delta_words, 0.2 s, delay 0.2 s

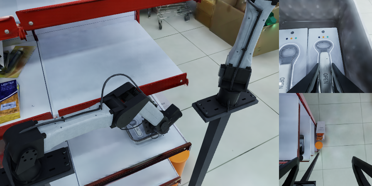R 332 267 860, -18 89 42, 92 0 40, 98. L 47 885 711, -24 68 69, 93 -4 36, 24. Camera 915, 0 70 72, 100 0 0

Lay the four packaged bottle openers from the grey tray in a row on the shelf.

R right 0 L right 7 up 39 near 5 tipnear 1 tipleft 2 close 15
